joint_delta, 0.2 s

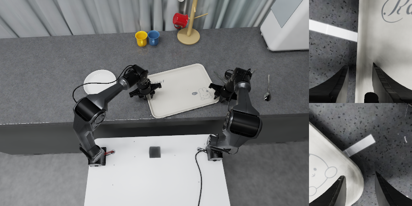R joints -17 79 -55 7 69 12, 237 -352 24, 7 8 -99, -52 -85 -11, 33. L joints -44 105 -85 -1 67 -57, 275 26 22, 3 -10 -99, 24 -97 11, 32. Camera -188 -5 840, 46 0 -89, -5 -100 -2

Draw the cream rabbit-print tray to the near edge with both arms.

R500500500500500500467 L502503496497505506468
